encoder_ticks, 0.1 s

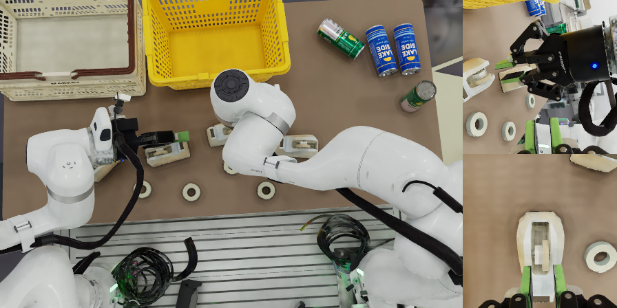R joints -12 13 58 -118 -15 124 134, 411 -20 102, 0 -2 -100, -98 -20 1, 23. L joints -80 -48 56 -160 -67 158 42, 366 109 202, 12 -93 -34, -11 -35 93, 13. Camera 112 1 1420, 17 0 -99, -6 -100 -1
1912,2198,2705,704,1879,3461,3567,23,1143,1497,2684,227,1287,3851,2527,13

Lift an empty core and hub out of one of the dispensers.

1906,2186,2705,691,1898,3477,3580,23,1059,1425,2807,234,1224,3791,2617,13
